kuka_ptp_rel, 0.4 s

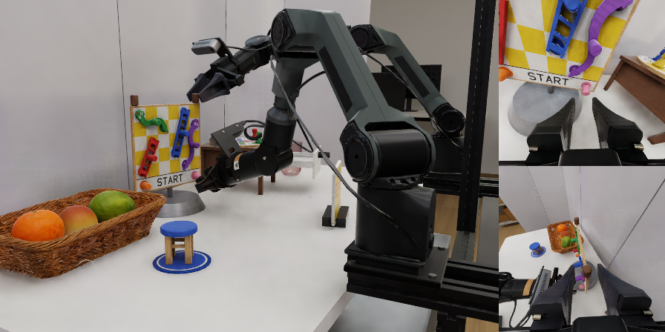R joints 15 128 -115 58 55 -79, 508 -5 253, 28 82 -49, 95 -32 0, 39. L joints -39 137 -64 -29 -50 -4, 467 26 63, 90 -26 -34, -19 -95 24, 29. Camera -123 877 282, 48 -86 -18, -87 -49 0

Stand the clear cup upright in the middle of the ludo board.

R: PTP_REL {A1 -3.79, A2 -6.28, A3 5.00, A4 -1.98, A5 3.04, A6 1.10}
R: GRIP(39.6)
L: PTP_REL {A1 -0.13, A2 -0.38, A3 0.42, A4 -0.16, A5 -0.07, A6 0.02}
L: GRIP(29.6)
